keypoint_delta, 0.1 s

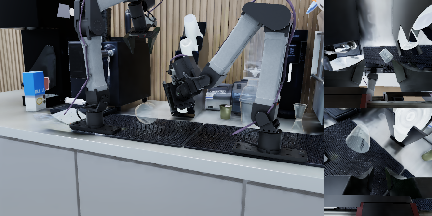R 55 216 1037, -29 36 88, 92 -14 36, 37. L -90 1 1246, 18 88 44, 91 2 -41, 87. Camera 306, 0 21 98, 100 0 0

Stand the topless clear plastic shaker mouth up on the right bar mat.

R477510505497475507489476504
